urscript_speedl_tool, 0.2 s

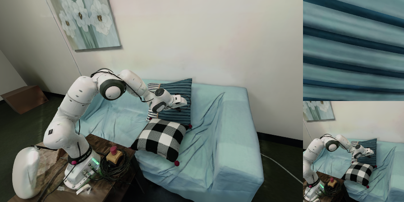R 146 682 867, 44 80 39, 89 -35 -29, 0. Camera 884, -8 53 84, 99 15 0

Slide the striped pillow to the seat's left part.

speedl(in_tool([-0.002, 0.002, -0.002, 0.00, 0.00, 0.00]), a=5)
rq_move(255)
